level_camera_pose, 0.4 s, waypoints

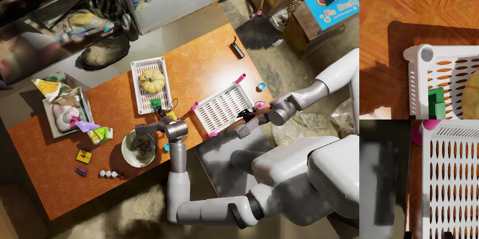R 286 1136 103, -34 94 -3, -51 -15 85, 35. L -119 1211 157, -41 80 44, -15 -54 83, 14. Camera 1258, 0 100 9, 100 0 0
R571784276466594497449485585035 L470803289459580544485446583014

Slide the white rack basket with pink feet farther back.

R571784276466594497449484584034 L473803290459580545484446582032
